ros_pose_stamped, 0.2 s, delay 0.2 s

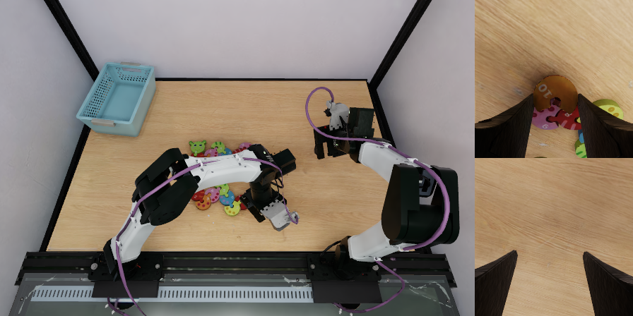R 374 -305 76, 66 17 -73, 27 -96 2, 76. L 180 -71 30, -28 -17 -94, -57 82 2, 49. Camera -119 -3 849, 50 0 -86, 0 -100 0
right_pose: {position: {x: 0.3739, y: -0.3054, z: 0.0760}, orientation: {x: -0.922, y: -0.129, z: -0.363, w: 0.042}}
right_gripper: {position: 0.0760}
left_pose: {position: {x: 0.1795, y: -0.0713, z: 0.0304}, orientation: {x: 0.295, y: -0.941, z: 0.039, w: 0.162}}
left_gripper: {position: 0.0491}

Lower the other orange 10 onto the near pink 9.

right_gripper: {position: 0.0763}
left_pose: {position: {x: 0.1826, y: -0.0739, z: 0.0295}, orientation: {x: 0.292, y: -0.942, z: 0.048, w: 0.156}}
left_gripper: {position: 0.0364}
